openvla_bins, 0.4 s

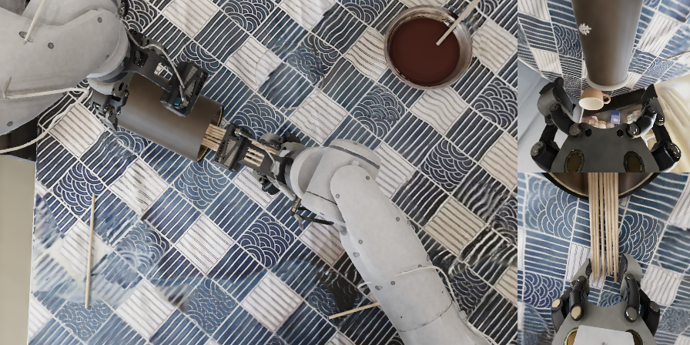R 10 -24 860, -41 -15 90, 42 -91 4, 49. L -192 -129 744, 2 11 99, -42 90 -10, 121. Camera 866, -2 -11 -99

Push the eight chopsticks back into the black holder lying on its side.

128 128 127 134 131 127 29 128 128 128 128 128 128 255
